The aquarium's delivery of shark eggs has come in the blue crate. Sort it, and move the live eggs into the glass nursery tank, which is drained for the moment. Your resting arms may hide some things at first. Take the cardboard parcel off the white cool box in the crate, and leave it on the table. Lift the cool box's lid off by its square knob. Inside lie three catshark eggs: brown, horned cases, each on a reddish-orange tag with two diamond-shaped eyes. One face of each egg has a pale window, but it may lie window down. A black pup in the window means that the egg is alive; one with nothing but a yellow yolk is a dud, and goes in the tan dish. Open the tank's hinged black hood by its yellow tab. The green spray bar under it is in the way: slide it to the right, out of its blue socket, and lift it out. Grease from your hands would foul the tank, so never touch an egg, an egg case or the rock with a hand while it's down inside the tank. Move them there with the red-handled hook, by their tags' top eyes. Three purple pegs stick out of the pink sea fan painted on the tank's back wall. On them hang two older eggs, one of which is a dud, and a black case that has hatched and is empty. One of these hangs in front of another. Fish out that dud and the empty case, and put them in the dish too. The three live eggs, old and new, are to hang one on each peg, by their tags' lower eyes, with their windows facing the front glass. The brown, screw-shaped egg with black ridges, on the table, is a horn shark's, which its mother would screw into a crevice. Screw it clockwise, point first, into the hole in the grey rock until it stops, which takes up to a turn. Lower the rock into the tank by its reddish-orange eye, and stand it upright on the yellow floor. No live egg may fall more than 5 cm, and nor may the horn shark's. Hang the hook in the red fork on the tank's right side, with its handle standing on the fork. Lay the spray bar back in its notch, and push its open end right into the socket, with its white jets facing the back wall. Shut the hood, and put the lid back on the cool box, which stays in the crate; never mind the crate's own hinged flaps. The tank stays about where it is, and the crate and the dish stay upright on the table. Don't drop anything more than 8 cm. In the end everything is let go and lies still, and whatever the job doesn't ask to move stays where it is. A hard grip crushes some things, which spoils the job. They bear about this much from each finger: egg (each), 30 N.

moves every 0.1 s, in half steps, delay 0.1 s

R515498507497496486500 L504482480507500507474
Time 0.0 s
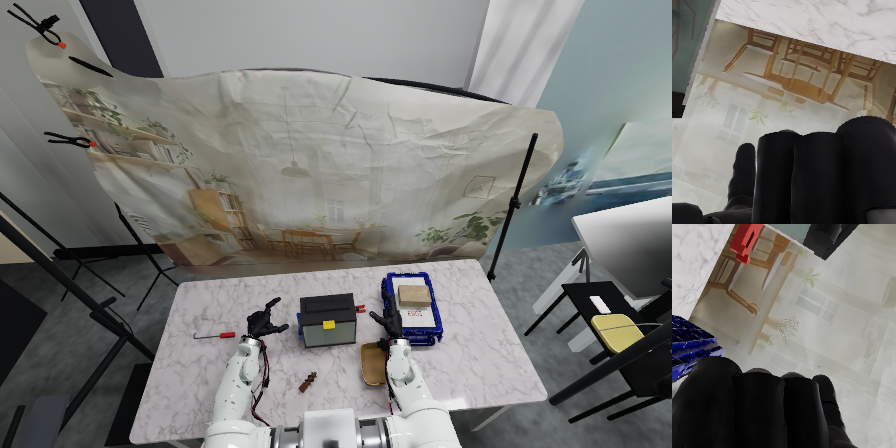C545 R538774402416480551452482414091e579769271 L439791403578549539465483592095e411769271

R531496515494492471500 L507466460515498513474
R554486527494488455500 L517454437522498520460
R564484531492484445500 L526448422528498524467
R571480536493484441500 L547462422526498522484
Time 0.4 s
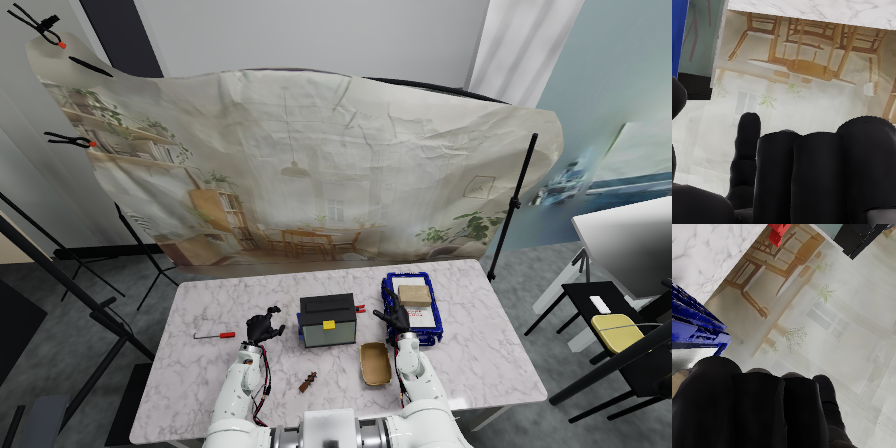C545 R545775405410504544456488411091e588765275 L442783394572552547467467588041e410767263

R569480534493484441500 L562478429524498520500
R569480534493484441500 L580494434523500518500
R569484536491484443500 L589502437521500518500
R569486536491484443500 L597504440523498518500
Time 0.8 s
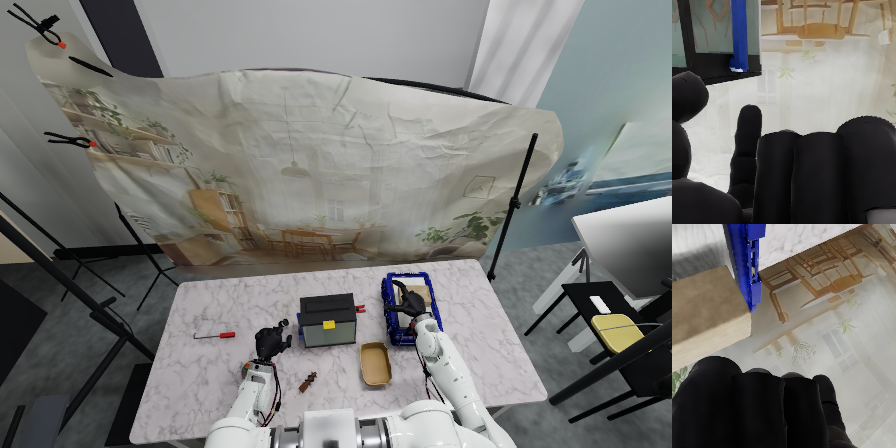C545 R558772411416544531465499407091e605752285 L454778380561554558473445579034e413765251

R565486533491484441500 L603502442524498520500
R565488533491484441500 L604504456526500520500
R565486533491482443500 L599504470528500522500
R565488533489484443500 L587504497528498522500
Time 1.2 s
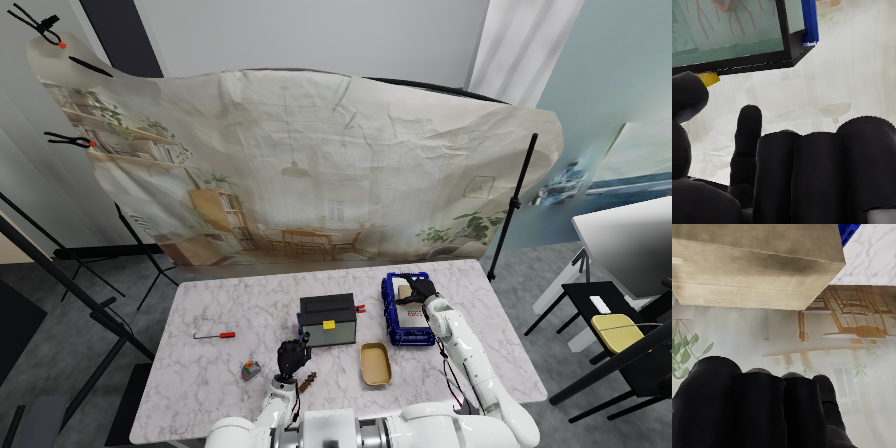C545 R572770418440578517478505403091e614739296 L474779370551550569483427566034e421767248

R567486536491484443500 L577502516526498520500
R563486535490484445500 L556500523521498518500
R565486535491484443500 L543498520515498513500
R548488528492486453500 L521498510510500505500
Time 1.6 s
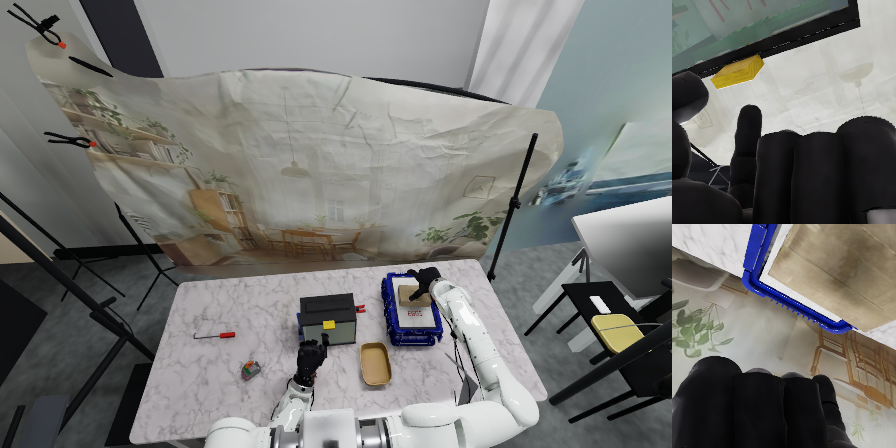C545 R586769424477597505492503400091e614732306 L487779372543545578494415552034e428771254

R532492521493490461500 L508498503
R521506514496494478500 L500502502
R513514511498498494500
R510514505
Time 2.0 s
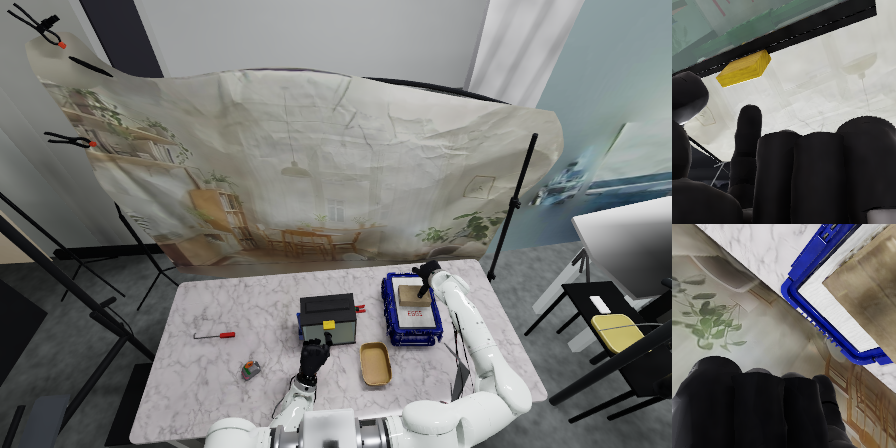C545 R593768428499600500499500400091e613731312 L489779373543543580495413550034e429772256

R502506502
hold
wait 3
R498518498 L506500519
R497536494500502498500 L511500537
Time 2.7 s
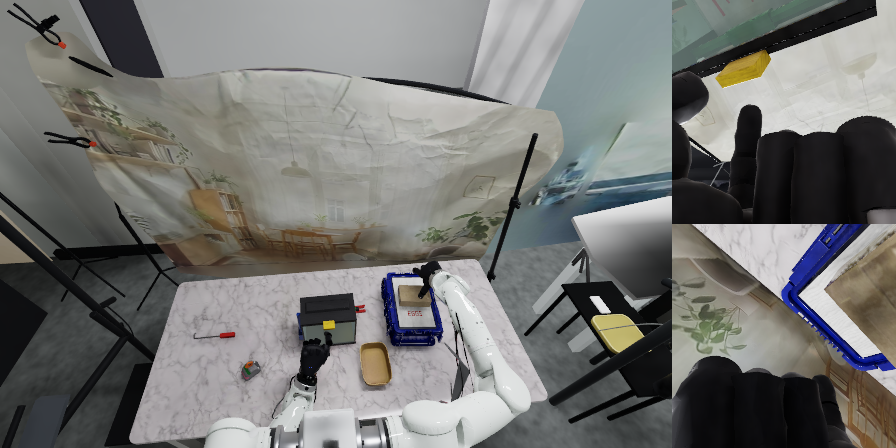C545 R593770428500600501499501400091e612731313 L489779374543543580495413549034e430773257

R497560488 L510498553498500500500
R491570485498502500500 L507498559
R493558487 L501494558
R495546492 L495494556500498502500
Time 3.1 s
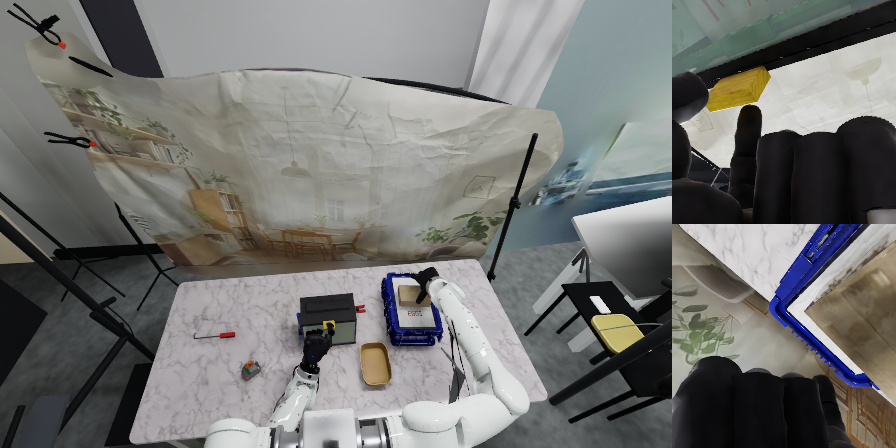C545 R593780427500600501497501400091e612734311 L491779384543544579495414550034e432775264

R496536498 L493466540488496503500
R494538496 L496436524478494502500
R490532495498502500490 L499414518478494500500
R488526495498502500490 L498414524478494500500
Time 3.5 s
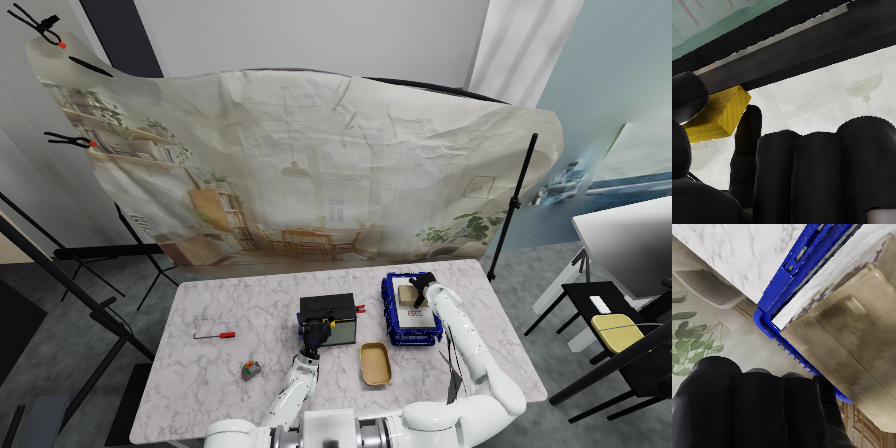C545 R591787426500600500497501400089e611736311 L490772392539554575494421561034e432775269

R490514495498500500472 L497418536478496502500
R496508496498500500476 L496420544480496502500
R500508496498500500486 L492426553480494502500
R500508496498500500486 L491434559478494502500
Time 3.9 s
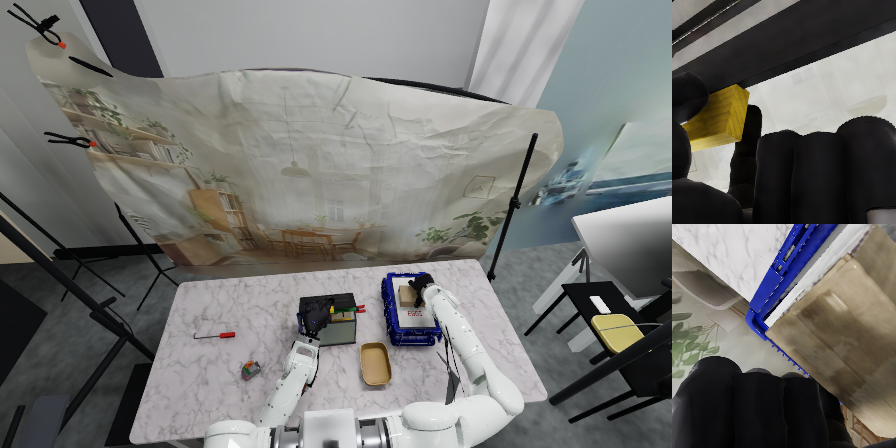C545 R590788426500600501497501400074e610737311 L490759399535568564493434575034e434775276

R500508494498500500486 L490442567478494502500
R500508494 L490450573480494504500
R500508496 L488464577478494504500
R500506496 L487474579476496504500
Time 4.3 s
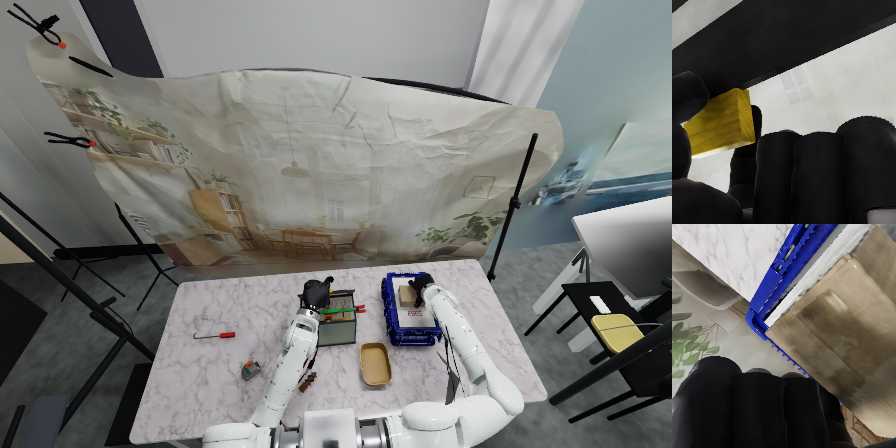C545 R590788426500600501497501400074e610737311 L488751412531580551492448585034e439773293

R500506496 L488484569482496503500
R500506496 L489490555486496503500
R500506496 L492500546486498503500
R502506496 L492502544486498503500
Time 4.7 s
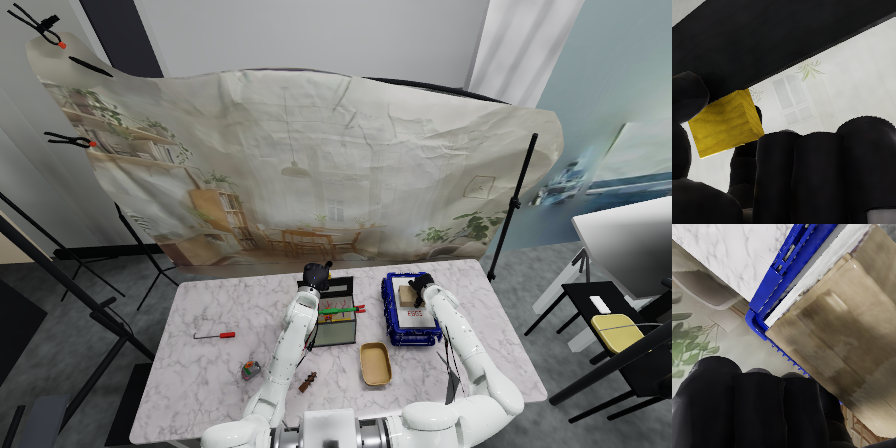C545 R590788426500600501497501400074e610737311 L487749425529587540491461591034e444768308

R500506496 L494500528492498501500
R500506496 L497498510
R500506496
R500506496
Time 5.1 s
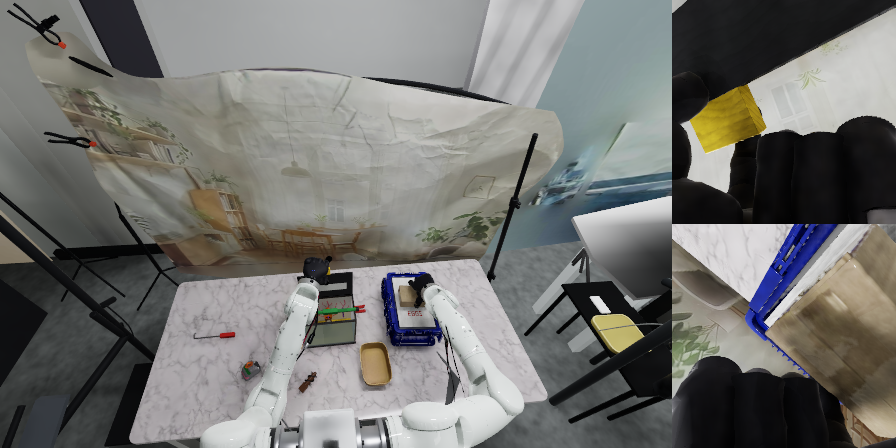C545 R590788426500600501497501400074e610737311 L487749429528589536491465593034e445765313

R500506496
R500506496
R500506496
R500506496
R500488496 L498474494
R500468498 L499448488
R489452485500496500490 L503440466494500500500
R476440476504492500490 L505456444486500499500
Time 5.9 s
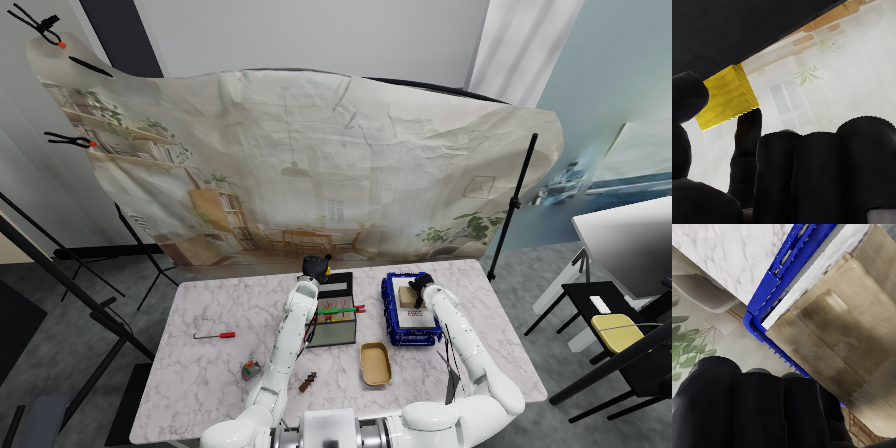C545 R589786424500600498497498400074e611736310 L486744427527590534490467594033e446764314

R456460446504482500490 L504486424476502496500
R440482421502476500490 L503512412468502495500
R435496408502476500490 L503534418464500495500
R431496410502474500490 L504538430464500495500
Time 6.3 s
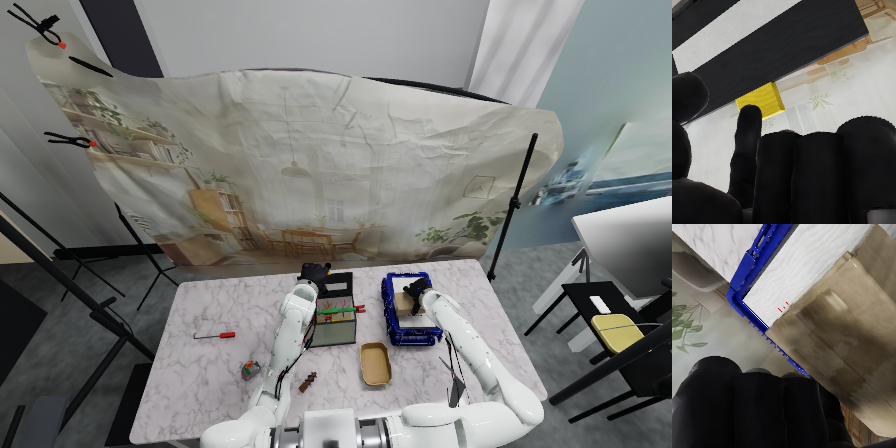C545 R580780412500600499509499400074e617729303 L486743411529594516490487599033e448765313

R429496412500472498490 L502560454478500498505
R425494414500472500490 L500578474494500500505
R419494415502472500490 L499592488
R415496417502470500490 L498586500
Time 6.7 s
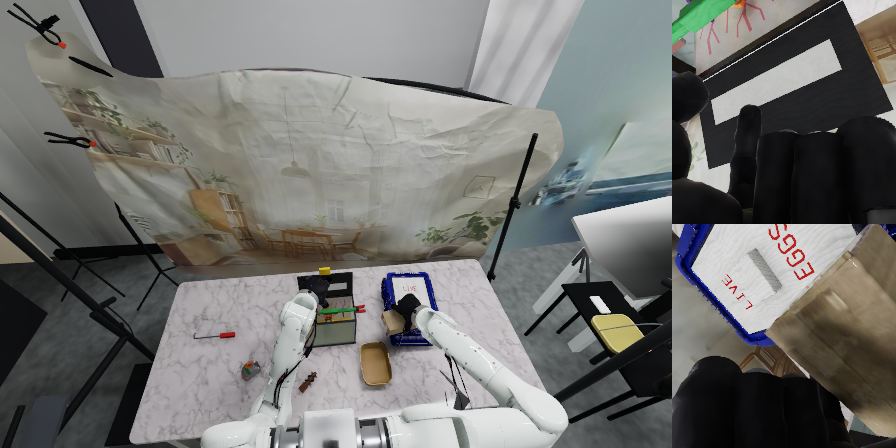C545 R566780395500600500527500404073e622717295 L487755403531595504490499599033e449768307

R410498420500468500490 L498566504
R412498425500468500490 L498552502
R408496426500466500490 L498528500
R406498428500466500490 L498512500
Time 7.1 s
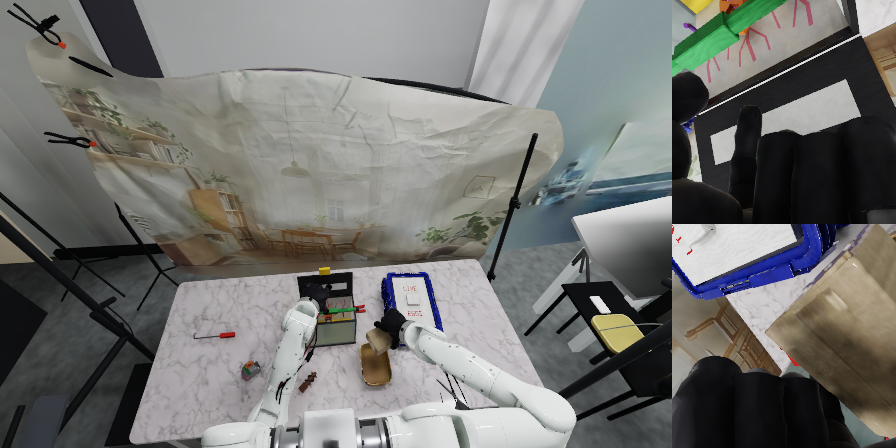C545 R549780379501600500548500412073e623713294 L487767404531595504490500599033e446771301

R401506434500466502490
R401514440500466504490
R409530454500470504490
R422546468500474502490
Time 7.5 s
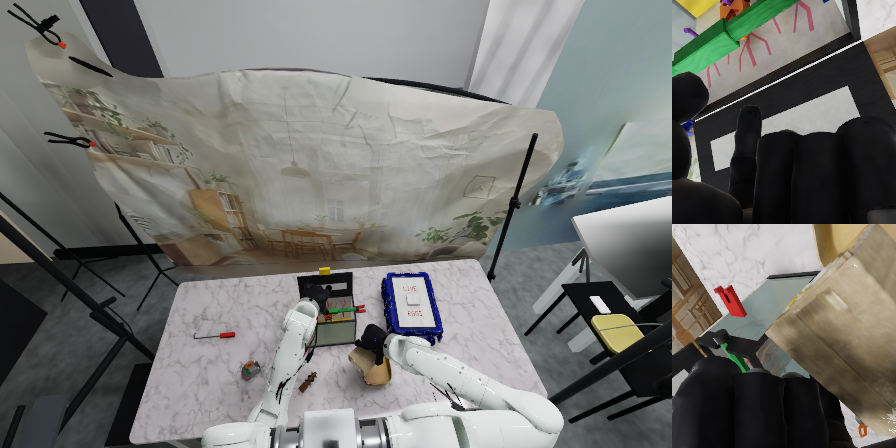C545 R530783366501600500568499427073e620724294 L487768404531595503490500599033e446771301

R432564476500478502490
R437574483500480502490
R439586487498480502490
R441592491498480502490
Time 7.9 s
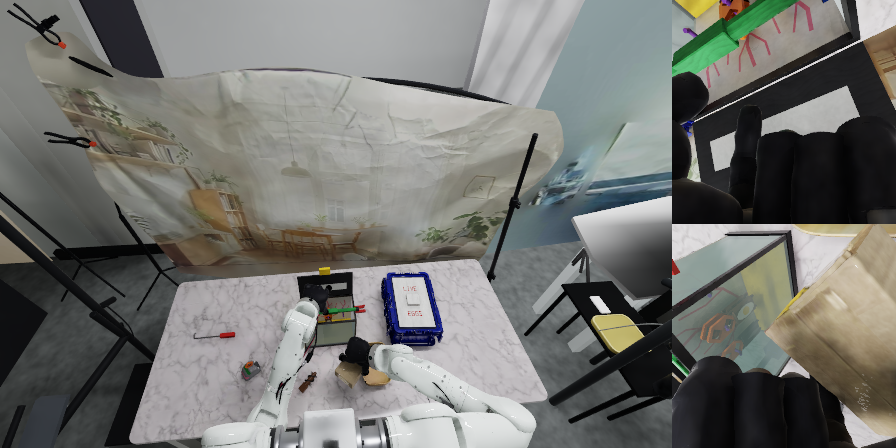C545 R516797361501600501579500439073e612741296 L487768404530595503490500599033e446771301

R447594492500482500490
R450594492500482500490
R466590493498488502490
R486584499
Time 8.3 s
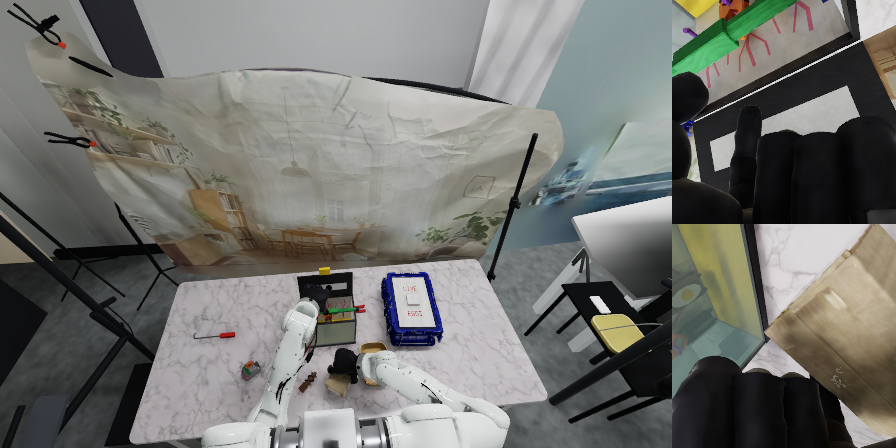C545 R505816359500600501587500450073e603753298 L487768404530595503490500599033e446771301

R500560502
R500538502
R501516510500502500522
R503504516500502500522
